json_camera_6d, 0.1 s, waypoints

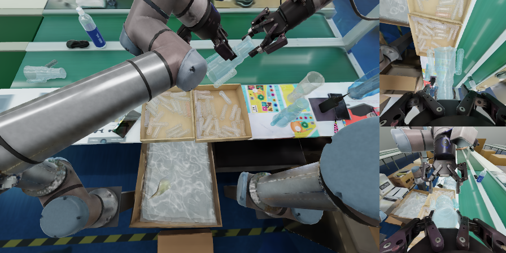R 198 -271 512, -70 39 60, -21 -91 35, 63. L 132 -261 495, 68 12 73, -21 -92 34, 87. Camera 755, 2 -36 -93
{"right": {"position": [0.198, -0.271, 0.512], "rotation": [-0.682, -0.116, -0.722, -0.210, -0.914, 0.346], "gripper": 0.063}, "left": {"position": [0.132, -0.261, 0.495], "rotation": [-0.705, 0.385, 0.595, -0.210, -0.915, 0.344], "gripper": 0.087}}

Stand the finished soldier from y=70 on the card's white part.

{"right": {"position": [0.198, -0.271, 0.512], "rotation": [-0.679, -0.123, -0.723, -0.199, -0.918, 0.343], "gripper": 0.023}, "left": {"position": [0.131, -0.262, 0.494], "rotation": [-0.705, 0.388, 0.594, -0.213, -0.914, 0.344], "gripper": 0.088}}
